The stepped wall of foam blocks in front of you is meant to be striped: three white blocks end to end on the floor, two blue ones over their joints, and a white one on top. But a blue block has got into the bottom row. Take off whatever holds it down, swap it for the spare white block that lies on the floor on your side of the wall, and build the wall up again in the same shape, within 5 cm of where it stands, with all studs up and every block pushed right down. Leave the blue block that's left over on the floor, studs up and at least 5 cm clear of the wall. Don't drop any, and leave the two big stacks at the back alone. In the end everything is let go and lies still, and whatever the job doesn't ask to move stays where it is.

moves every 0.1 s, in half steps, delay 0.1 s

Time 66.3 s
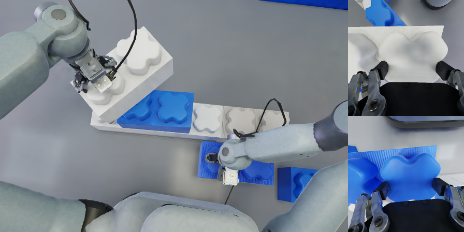C578 R544772261500600498401501511091e601627271 L441697318501600499424500435092e392594248

R483358519
R483360533
R484380563506498501490e502414427
R486398587506498501490e491434447
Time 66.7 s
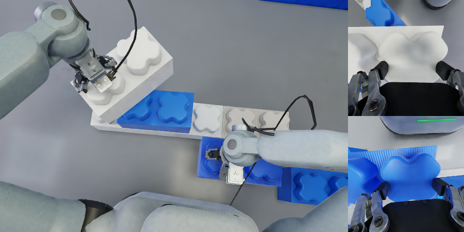C578 R541744263499600497401500511091e605608257 L441697318501600499424500435092e392594248

R489428623506500499490
R487452646
R484478652
R482494651
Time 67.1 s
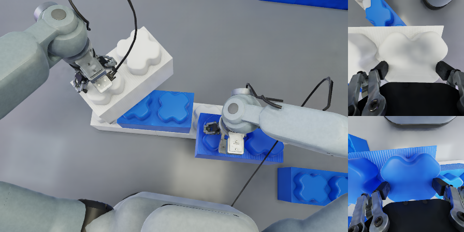C578 R538732286499600498400500510091e601601255 L441697318501600499424500435092e392594248

R482522618
R484542592
R489550544
R497548519
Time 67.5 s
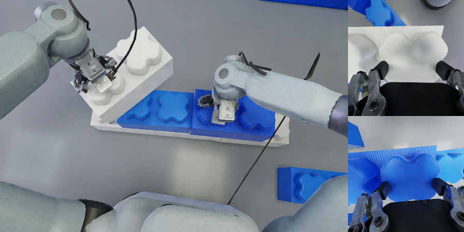C578 R534737307499600499401499510091e593607265 L441697318501600499424500435092e392594248

R503528504
R503508504
R501498506
R501498506
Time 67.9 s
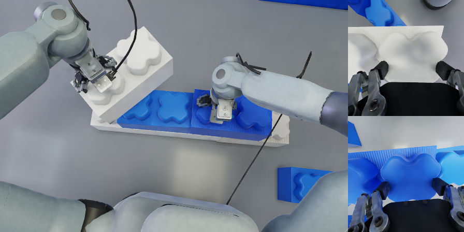C578 R534742307499600499401499511091e592610268 L441697318501600499424500435092e392594248

R501498504
R501498504
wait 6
R500504500
R500506502
R500506500
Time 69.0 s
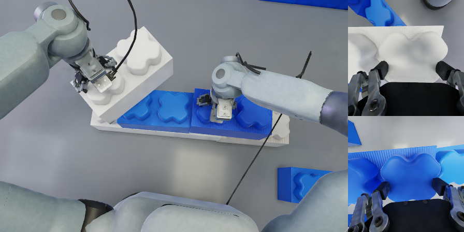C578 R534741308500600499401500511091e592610268 L441697318501600499424500435092e392594248

R500506498
R500508498e513516504
R500512498e513520504
R498512498
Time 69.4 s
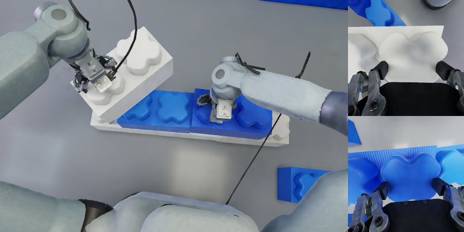C578 R534743308500600500401500510091e593611269 L441697318501600499424500435092e392594248

R500510498
R500510498
R500512498
R500514498
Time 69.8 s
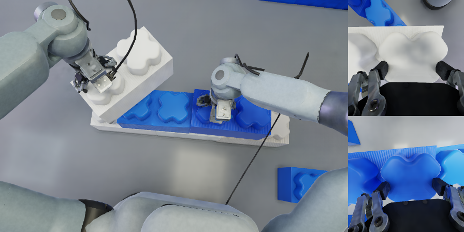C578 R534744308500600500401500510091e593613270 L441697318501600499424500435092e392594248

R502516498e509520505
R502516498e511522506
R497516496
R498516498
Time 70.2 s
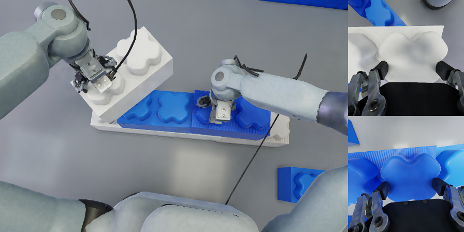C578 R535747308500600500401500511091e594617271 L441697318501600499424500435092e392594248

R500516498
R500518498
R500518498
R499512496
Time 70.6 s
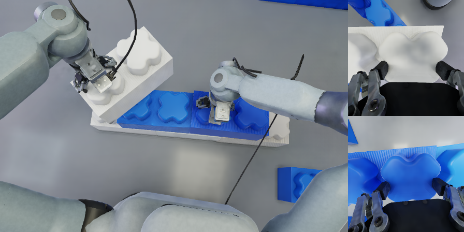C578 R534750309500600500401500510091e594619272 L441697318501600499424500435092e392594248

R502512498
R502514498e509520505
R501518496e509522505
R497518496
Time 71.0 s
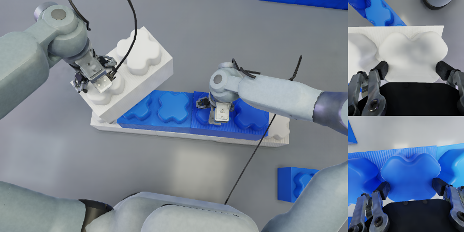C578 R535752308500600500401500510091e595620273 L441697318501600499424500435092e392594248

R498516498
R498510498
R500510498
R500512498
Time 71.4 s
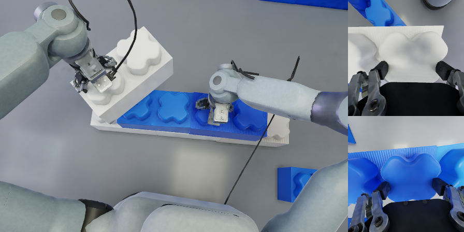C578 R534755308500600500401500511091e595622274 L441697318501600499424500435092e392594248

R502510498
R502506498
R502504498
R502504498
R502504498
R502502498
R500502498
R500500500
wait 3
R500500500500500500514
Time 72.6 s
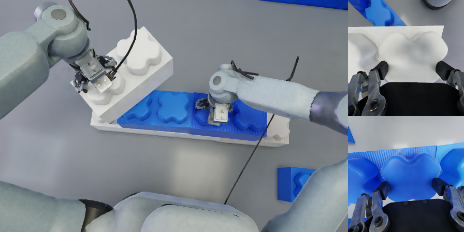C578 R534756309499600499401499511091e595623274 L441697318501600499424500435092e392594248

R500500500500500500511
R500500500500500500509
hold
hold
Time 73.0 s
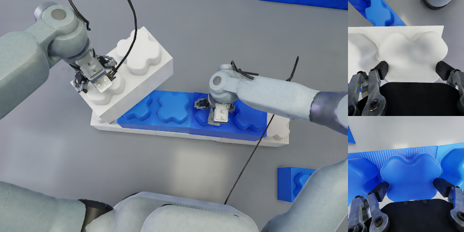C578 R535756309500600499401500511100e595623274 L441697318501600499424500435092e392594248

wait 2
R498476500
R498454500
R498432500 Le519478495
R500424498 Le525474494
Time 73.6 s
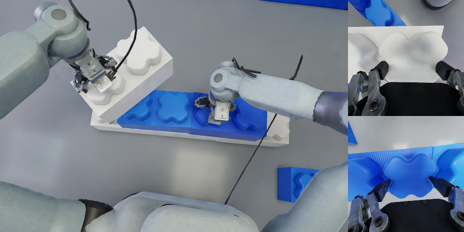C578 R534750309500600499401500511100e596619272 L442697317501600499424500436092e392594247

R516418499502504500500 L494500501
R532416499502508500500
R570426495502518500500
R600438490502528500500 Le527474494
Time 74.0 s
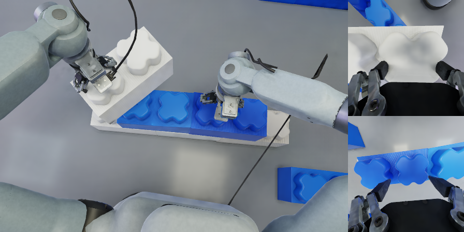C578 R540734308499600500401500516100e601611263 L441697317500600499424500435092e394591247

R623454484500534500500 L528496500500512500490e539468502
R625464484500536500500 L550490496502522502490
R629470483500536500500e559492412 L600488490502538500490
R629472483500536500500e551496413 L629486485500552500490
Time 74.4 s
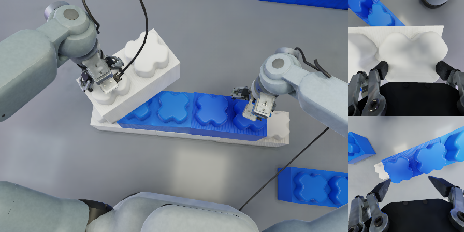C578 R564724306499600500408499540100e616608245 L449696317500600500417500444092e401587249

R623474484500534500500 L645486485498558498490
R614476490500534500500 L647488485498556498490
R582482493500524500500 L646496487500554500490e565504567
R554488497500516500500 L641504485500554500490e563516575
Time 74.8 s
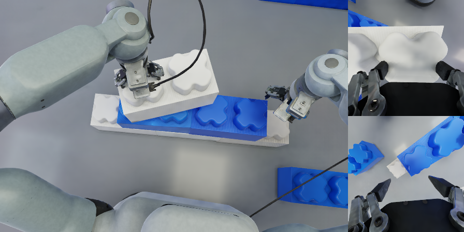C578 R587719303499600500420499560100e625609230 L476693314499600500402499481092e414584259

R524494498500508500500 L613530484498544498490
R510498498 L583550489498532498490
Re494488501 L539558490496516499490e518532550
Re492488501 L517554491e496536541
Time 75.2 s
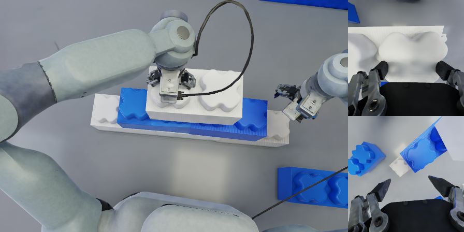C578 R592718303499600500423499564100e626610227 L496699313499600501400499508092e424588271

L507534491
L506514487
L505502493
L505502493
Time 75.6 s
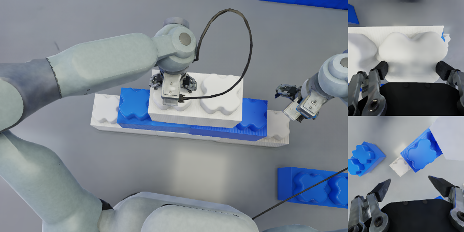C578 R592718303499600500424499564100e626609227 L496704313500600500400500509092e423592275

L505502495
L505502495
L503502495
hold
hold
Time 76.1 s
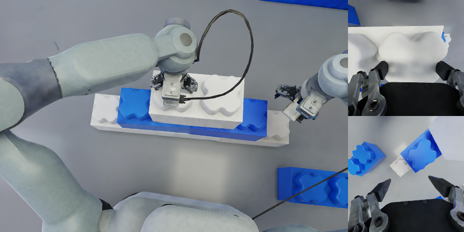C578 R592718303499600500423499564100e625609227 L497704312500600499400500510092e424592275

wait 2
L500504500
L500508500
L498512498
L498514498
L500512498e492516513
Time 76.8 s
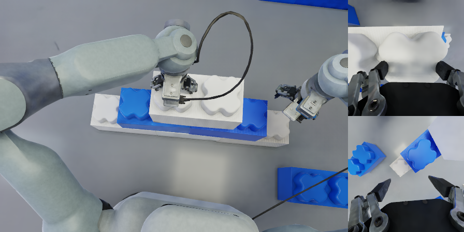C578 R592718303499600500423499564100e625608227 L497706312500600499400500510092e424592276

L500512500e490518514
L502510498
L502510498
L502512500
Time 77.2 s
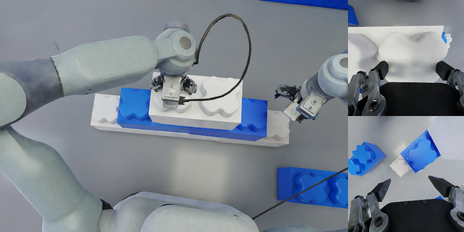C578 R592718303499600500423499564100e625608227 L497708312500600499400500510092e423594278

L502512500
L500514500
L500516498e492518513
L500518498e492520515
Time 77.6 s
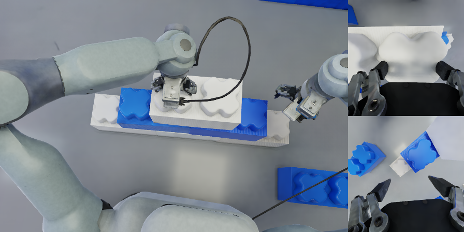C578 R592718303499600500423499564100e625608227 L497710312500600500400500510092e423595279

L502516498
L502514498
L502514498
L502516500
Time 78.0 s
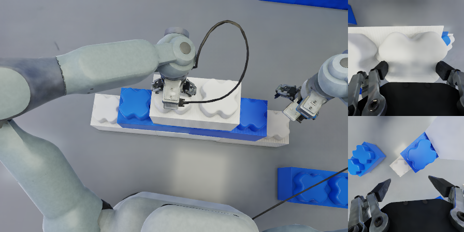C578 R592718303499600500423499564101e625608227 L497713312500600499400500510092e422598281

L500516500
L500516498
L500516498
L500518498
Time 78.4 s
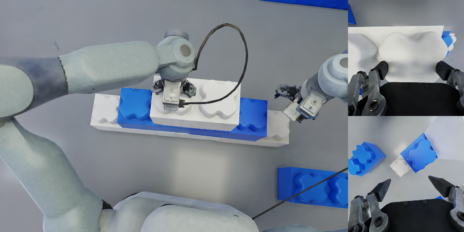C578 R592718303499600500423499564101e625608227 L497716312500600499400500510092e423599282

L500516498e496516513
L500514498e496516511
L502508498
hold
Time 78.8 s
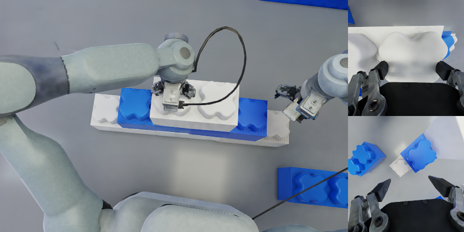C578 R592718303499600500423499564101e625608227 L497719312500600499400500510092e422601284

hold
hold
L502502500500500500514
L502500500500500500510
L502500498500500500508
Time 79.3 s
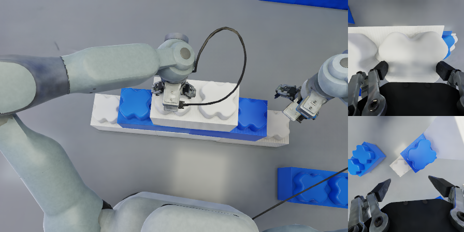C578 R592718303499600500423499564101e625608227 L497719312500600499400500510096e422601284

hold
hold
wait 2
L498474502
L498448500
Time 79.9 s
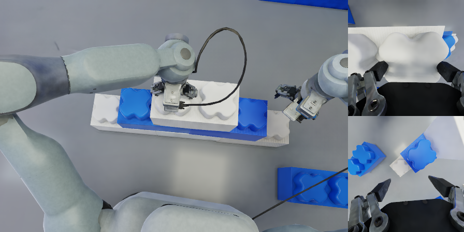C578 R592718303499600500423499564101e625608227 L497718311499600499400500510101e422600283

L501424506
L501414506
L474408512502488500500e461480462
L446406515504478499500e443482448
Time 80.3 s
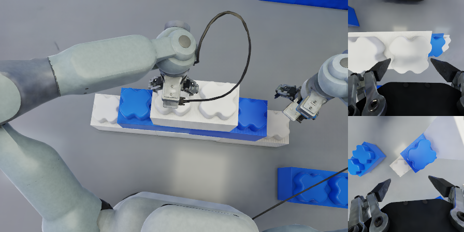C578 R592718303499600500423499564101e625608227 L496704311499600498400499508101e419596277

L417420515504470497500
L395434515502464500500
L410460510500468500500
L442476507500478500500e478480451
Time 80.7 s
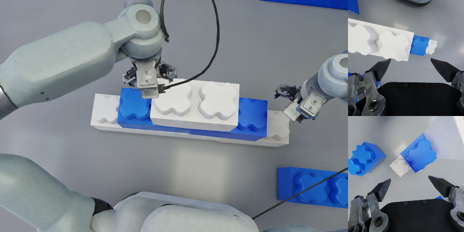C578 R592718303499600500423499564101e625608227 L479688314500600500401500487101e406594266

L470490503500490500500e499478470
L486496504
L496502501
hold
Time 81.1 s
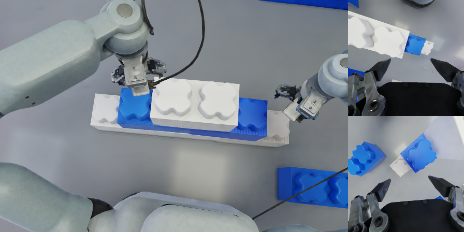C578 R592718303499600500423499564101e625608227 L474686314500600500402500480101e404592261

hold
hold
hold
hold
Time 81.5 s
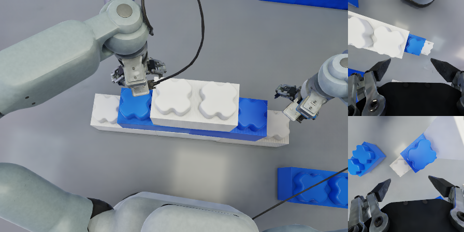C578 R592718303499600500423499564101e625608227 L474686314500600500402500480101e403592261

hold
hold
hold
hold
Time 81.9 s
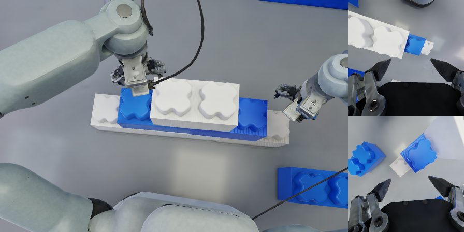C578 R592718303499600500423499564101e625608227 L474686314500600500402500480101e403592261

hold
hold
hold
hold
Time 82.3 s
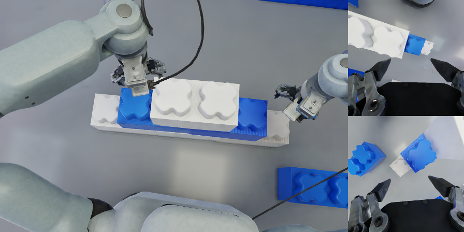C578 R592718303499600500423499564101e625608227 L474686314500600500402500480101e403592261

done
